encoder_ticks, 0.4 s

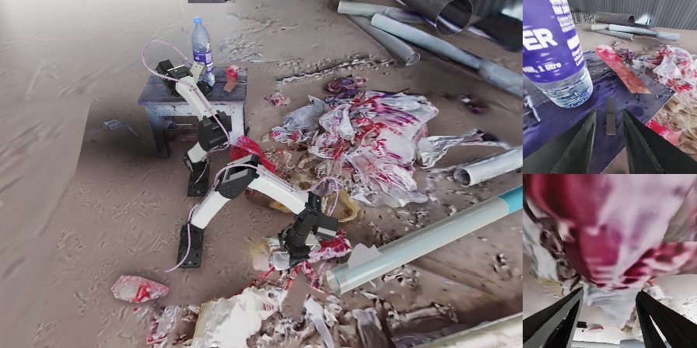R joints -11 123 90 -71 7 -30, 332 -254 44, -26 -7 -96, 33 -94 -2, 66. L joints 126 48 73 -83 62 56, 48 357 361, 58 71 -40, 78 -63 0, 34. Camera 214 -970 1075, 3 74 -67, 100 -5 -1
1925,3445,3070,1238,2124,1711,66,3480,2597,2874,1104,2758,2684,34

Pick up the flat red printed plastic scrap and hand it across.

1937,3411,3089,1210,2123,1719,54,3490,2599,2872,1094,2794,2700,34
